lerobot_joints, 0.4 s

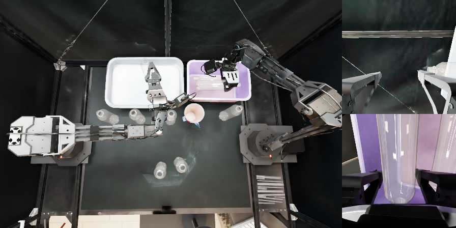R joints -59 10 11 8 87 -60, 269 -277 116, -36 -3 -93, 93 -1 -36, 49. L joints 4 20 3 93 89 -22, 260 51 302, 100 3 -1, -1 0 -100, 66. Camera -2 0 857, 18 -3 -98, 0 -100 3
{"right_j1.pos": -58.9, "right_j2.pos": 9.7, "right_j3.pos": 10.5, "right_j4.pos": 7.7, "right_j5.pos": 87.1, "right_j6.pos": -60.1, "right_grip.pos": 74, "left_j1.pos": 4.2, "left_j2.pos": 19.8, "left_j3.pos": 2.9, "left_j4.pos": 93.3, "left_j5.pos": 88.5, "left_j6.pos": -21.7, "left_grip.pos": 98}

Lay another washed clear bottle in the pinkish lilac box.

{"right_j1.pos": -60.3, "right_j2.pos": 16.8, "right_j3.pos": 15.3, "right_j4.pos": 11.8, "right_j5.pos": 79.6, "right_j6.pos": -62.8, "right_grip.pos": 38, "left_j1.pos": 4.8, "left_j2.pos": 20.5, "left_j3.pos": 2.7, "left_j4.pos": 93.2, "left_j5.pos": 88.8, "left_j6.pos": -22.0, "left_grip.pos": 99}
